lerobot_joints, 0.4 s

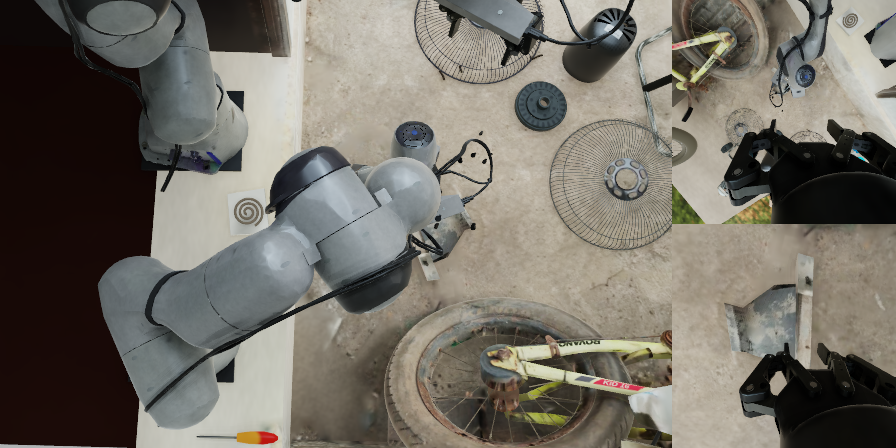R joints 27 50 7 -117 -53 153 -31, 421 67 25, 10 -26 -96, -93 -37 0, 55. L joints 11 -13 0 -124 -16 107 -40, 471 244 513, -1 -27 -96, -82 55 -15, 88. Camera 245 -194 1438, 1 17 -99, 100 1 1
{"right_j1.pos": 26.8, "right_j2.pos": 50.0, "right_j3.pos": 7.4, "right_j4.pos": -116.7, "right_j5.pos": -52.6, "right_j6.pos": 153.0, "right_j7.pos": -30.6, "right_grip.pos": 62, "left_j1.pos": 11.0, "left_j2.pos": -12.8, "left_j3.pos": 0.3, "left_j4.pos": -124.0, "left_j5.pos": -15.7, "left_j6.pos": 106.7, "left_j7.pos": -39.6, "left_grip.pos": 100}

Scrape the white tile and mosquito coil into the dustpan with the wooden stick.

{"right_j1.pos": 27.0, "right_j2.pos": 50.5, "right_j3.pos": 7.1, "right_j4.pos": -116.4, "right_j5.pos": -52.7, "right_j6.pos": 153.5, "right_j7.pos": -30.2, "right_grip.pos": 62, "left_j1.pos": 11.0, "left_j2.pos": -12.8, "left_j3.pos": 0.3, "left_j4.pos": -124.0, "left_j5.pos": -15.7, "left_j6.pos": 106.7, "left_j7.pos": -39.6, "left_grip.pos": 100}
